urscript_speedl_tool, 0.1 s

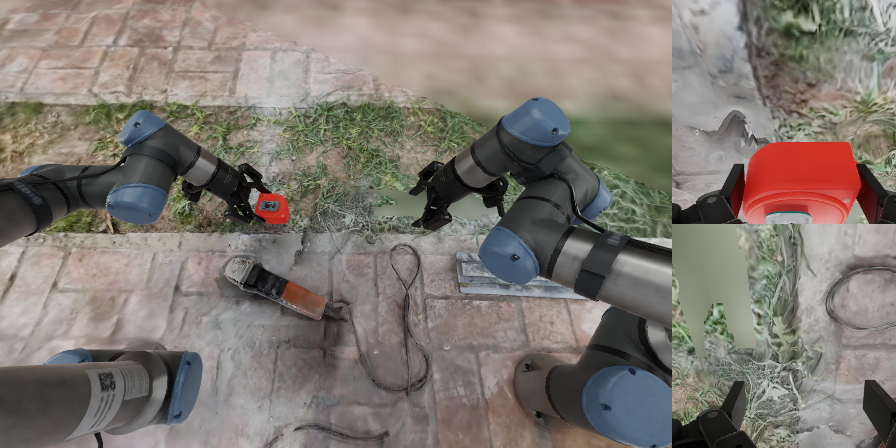R 182 590 302, -36 93 2, -4 0 -100, 79. L -186 637 332, 52 85 -6, 11 0 99, 74. Camera 744, 0 91 41, 100 1 0

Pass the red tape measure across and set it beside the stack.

speedl(in_tool([-0.228, -0.077, 0.053, 0.00, -0.26, 0.00]), a=5) # right
rq_move(0) # right
speedl(in_tool([-0.206, 0.060, 0.114, -0.06, 0.06, -0.12]), a=5) # left
rq_move(157) # left
